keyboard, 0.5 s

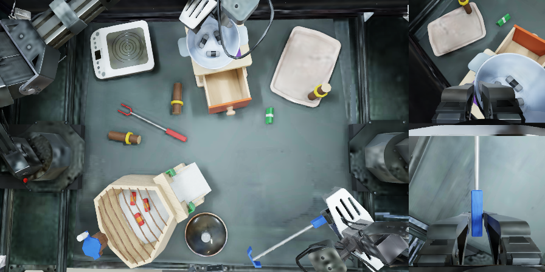R 260 558 -134, -13 99 -7, -51 0 86, 14. L 39 498 298, 44 89 -10, -64 23 -73, 2. Camera 702, -3 100 9, 100 3 0

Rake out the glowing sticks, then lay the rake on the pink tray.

R> x14 L> d7 f1 s2 i1 e1 x2
